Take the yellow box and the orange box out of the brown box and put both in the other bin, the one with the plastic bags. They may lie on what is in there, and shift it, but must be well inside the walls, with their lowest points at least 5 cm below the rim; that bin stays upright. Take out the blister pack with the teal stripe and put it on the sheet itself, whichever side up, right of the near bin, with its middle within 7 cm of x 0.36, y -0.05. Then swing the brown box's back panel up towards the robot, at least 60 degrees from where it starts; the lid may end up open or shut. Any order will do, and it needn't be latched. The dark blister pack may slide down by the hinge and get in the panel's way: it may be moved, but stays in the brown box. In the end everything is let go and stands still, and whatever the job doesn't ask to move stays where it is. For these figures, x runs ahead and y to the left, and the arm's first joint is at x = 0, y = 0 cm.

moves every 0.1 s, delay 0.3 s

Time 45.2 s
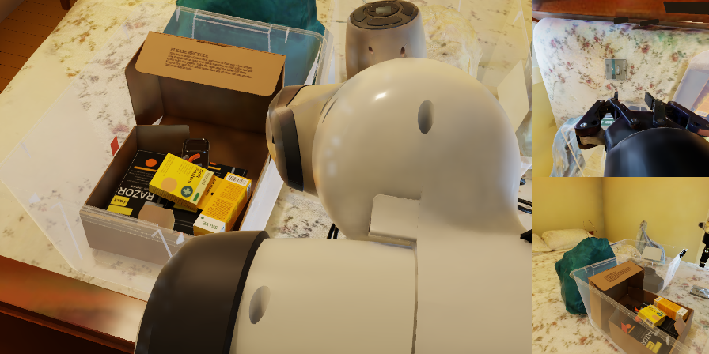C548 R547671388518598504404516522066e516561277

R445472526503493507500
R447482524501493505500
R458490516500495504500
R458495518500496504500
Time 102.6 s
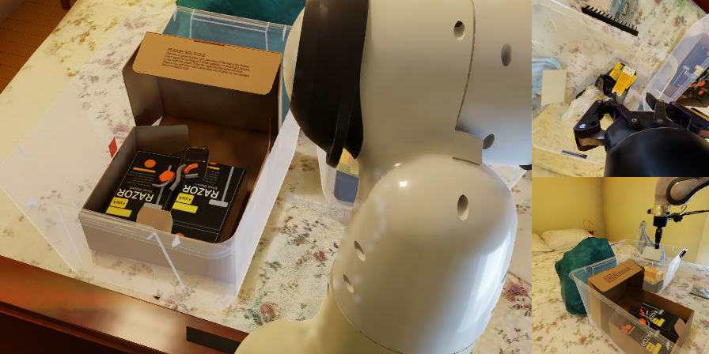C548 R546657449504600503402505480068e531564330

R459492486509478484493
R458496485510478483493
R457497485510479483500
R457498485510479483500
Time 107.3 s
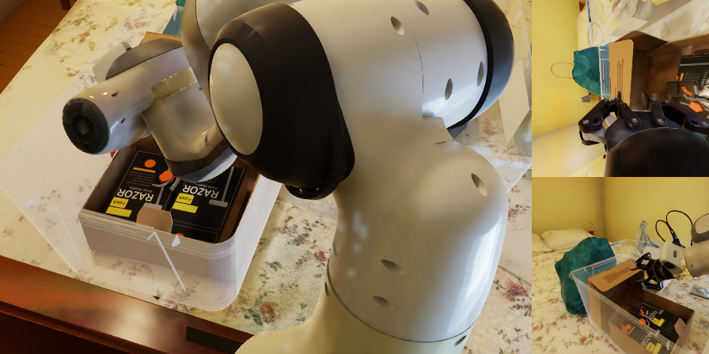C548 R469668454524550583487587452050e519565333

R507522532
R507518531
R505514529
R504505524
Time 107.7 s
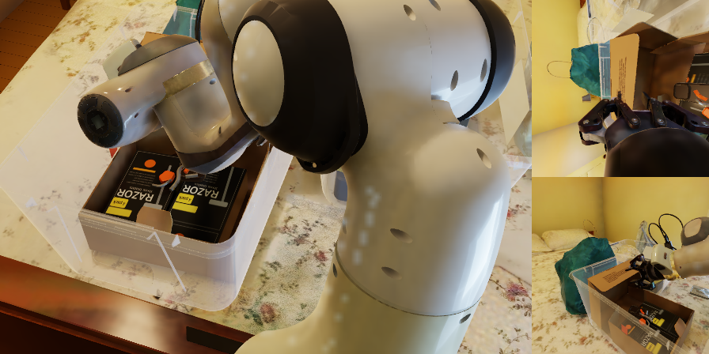C548 R471671462523549584488587452050e522568340

R503497520
R501488512499499499495
R500482506499499498495
R499479501498499499494
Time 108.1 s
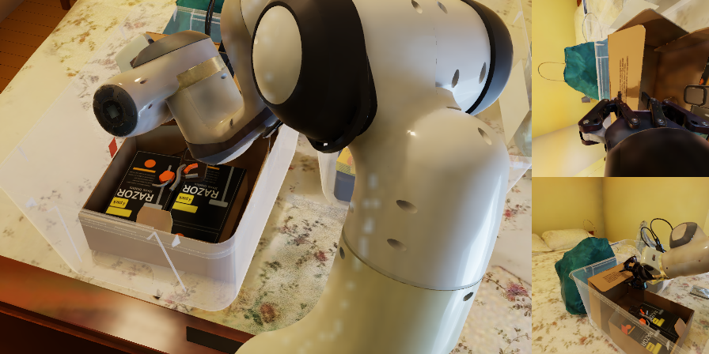C548 R473675469522550584486587452050e525573347

R499477497
R499474495498499499495
R500471493
R501471493498498499495
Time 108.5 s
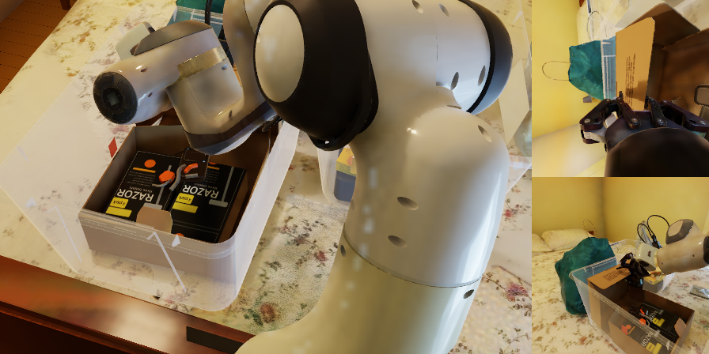C548 R473671473523549584486587453043e525573348

R502471492
R503478492
R504486492
R504493492497499500464
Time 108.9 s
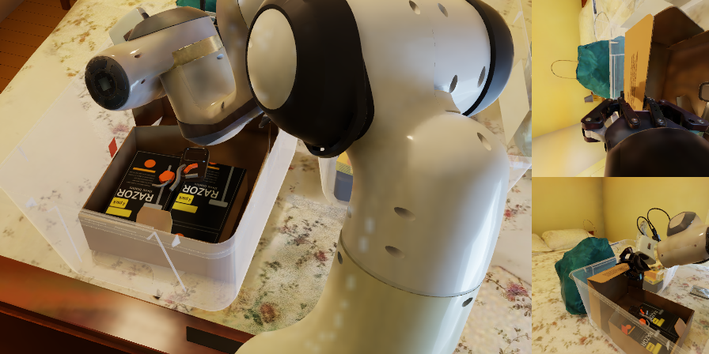C548 R472664473523549584487587453037e524571345

R504497492497499500464
R503498492497499500468
R503498492497499500478
R503498492497499500488
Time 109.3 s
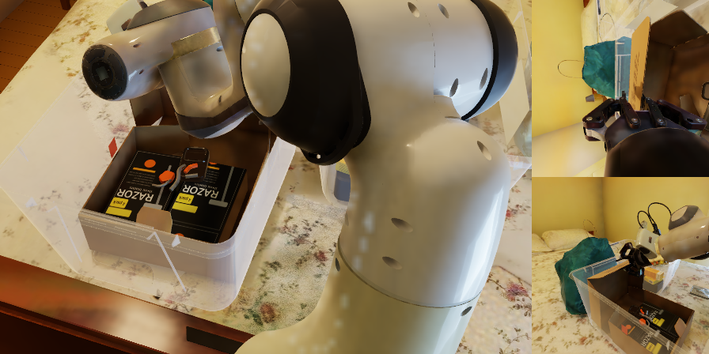C548 R472660473523548585487588454027e523569342

R503498492497499500500
R503498492497499500500
R503498492497499500500
R503497493
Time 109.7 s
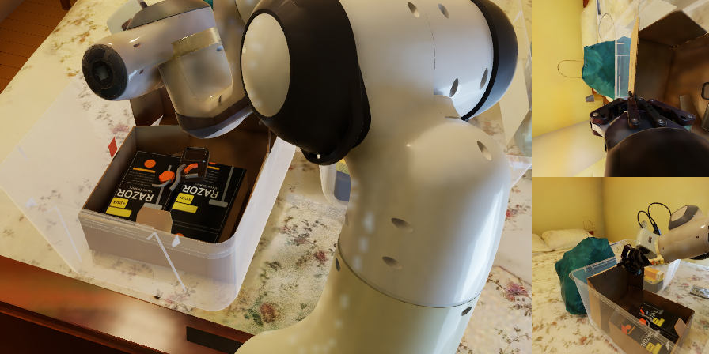C548 R472660473523548584487588454002e523569342

R503497494
R502498495
R502499496
R503499497
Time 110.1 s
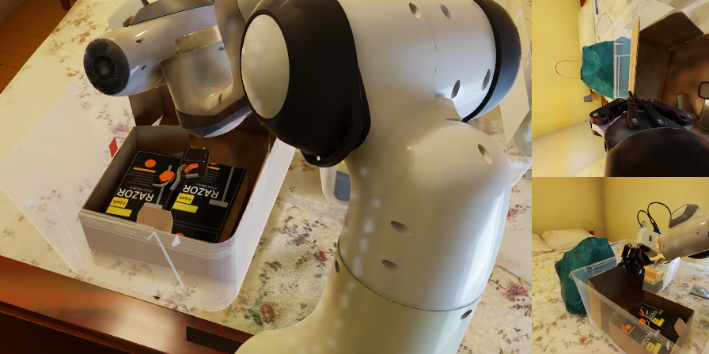C548 R472660472522550583486586451002e523569341

R503500498
R503500498
R503500498
R503500498
R503500498
R503500498
R503500499
R502500499
hold
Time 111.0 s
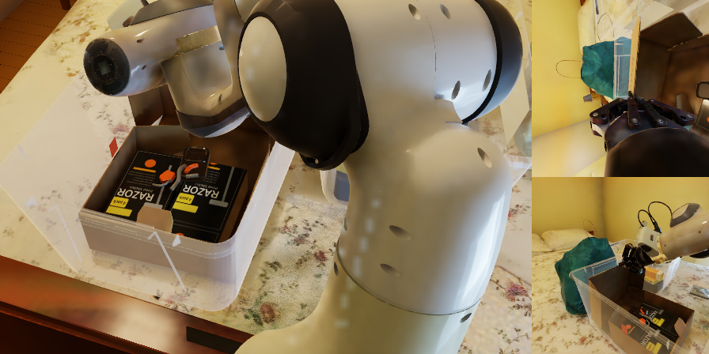C548 R472660471522551583487586451002e523568340

hold
R498492492
R496484484
R493476475
R491470469
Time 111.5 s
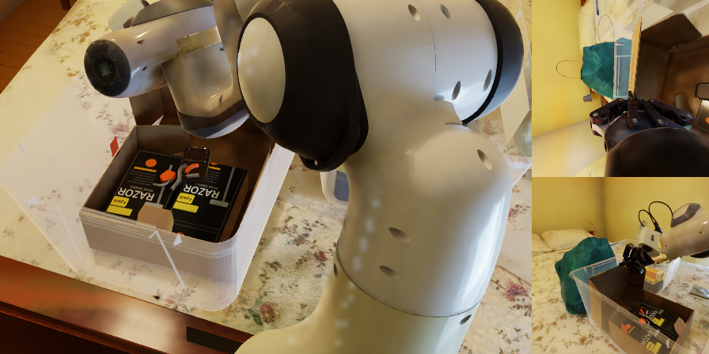C548 R472660471522551583487586451002e523567339

R489465462
R489462458
R489463455503500499498
R489464454503500498498
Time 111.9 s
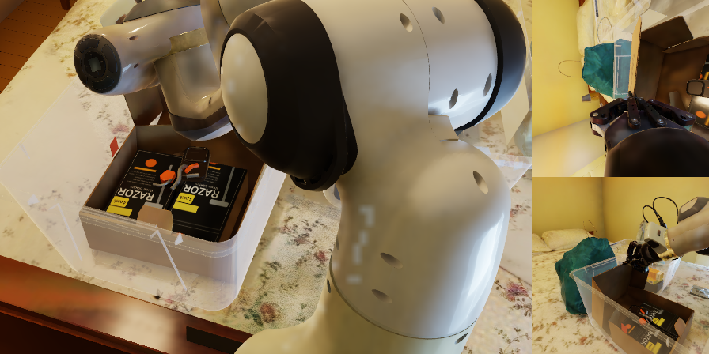C548 R470656464522553582487585449002e519564332

R492470461504500498498
R491473461504500498498
R490476459503501498498
R491480464502501498498
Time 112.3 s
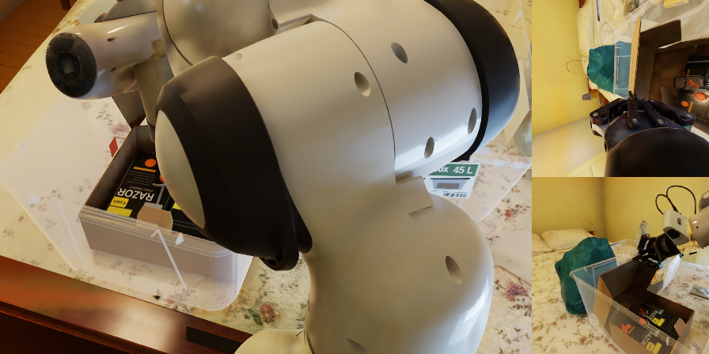C548 R467648452521553582486585449002e512560315

R491480461503500498498
R491481459503500499498
R492484463
R491486460
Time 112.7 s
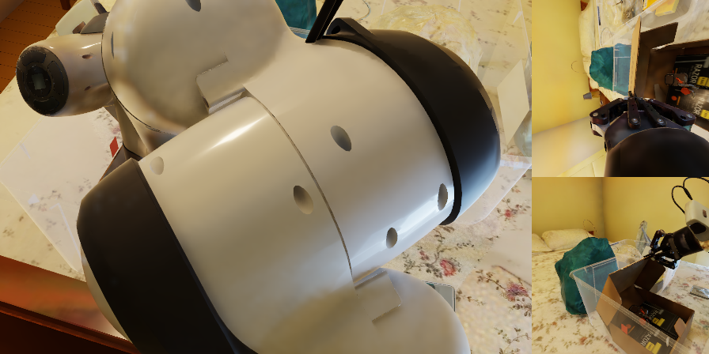C548 R464644441522553582487585449002e505559300

R490488460
R492490466
R493492469
R493493473
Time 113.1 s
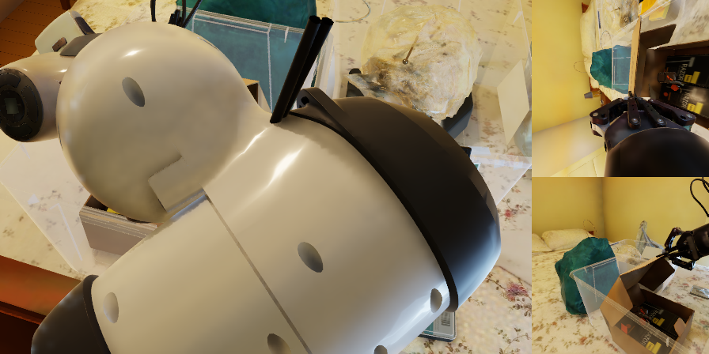C548 R461641429522552583486585450002e502561286

R493495476
R495495482
R495495484
R496496487
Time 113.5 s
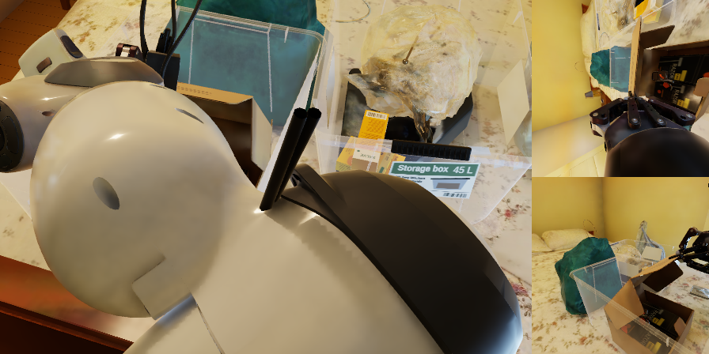C548 R459641420521552583486586450002e503563276

R496496488
R496496489
R496496489
R496496489
